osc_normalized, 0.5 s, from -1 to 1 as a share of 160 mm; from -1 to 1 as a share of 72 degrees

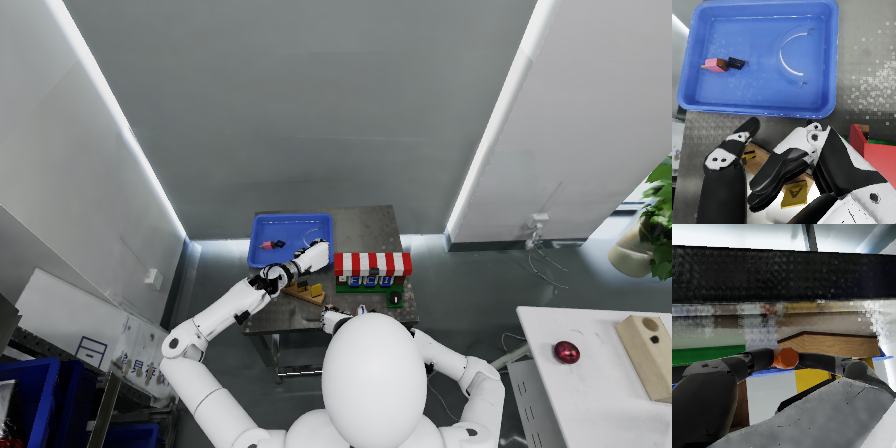R 428 66 28, 75 30 -59, -28 95 12, 14, tips -5 118 209, -5 150 202, -15 117 145, -33 120 143, -51 125 142. L 582 126 176, 53 16 -83, 9 -99 -13, 44, tips 86 93 178, 88 166 183, 74 120 126, 90 121 117, 107 125 111. Camera -59 52 1117, 62 -1 -78, -1 -100 0

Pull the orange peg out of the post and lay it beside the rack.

[-0.001, 0.007, -0.079, 0.005, -0.001, 0.004, 0.38, -0.001, -0.027, 0.011, 0.001, 0.027, 0.011, 0.000, 0.000, 0.000, 0.000, 0.000, 0.000, 0.000, 0.000, 0.000, -0.541, -0.547, 0.325, -0.106, 0.091, -0.024, 0.03, 0.000, 0.000, 0.000, 0.000, 0.000, 0.000, 0.000, 0.000, 0.000, 0.000, 0.000, 0.000, 0.000, 0.000, 0.000]
